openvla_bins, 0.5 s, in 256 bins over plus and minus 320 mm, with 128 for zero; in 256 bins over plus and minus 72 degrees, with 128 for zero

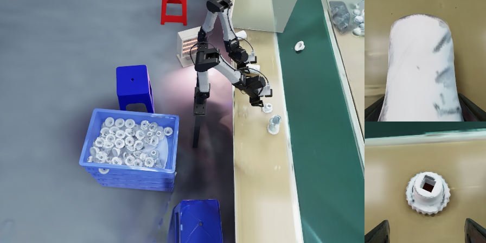R 478 -126 1532, 68 38 62, -12 90 -43, 68. L 445 -354 1711, 70 39 60, -11 89 -45, 59. Camera 1389, 0 -46 -89

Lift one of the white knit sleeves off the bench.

128 128 128 128 128 128 172 131 117 108 123 118 128 46
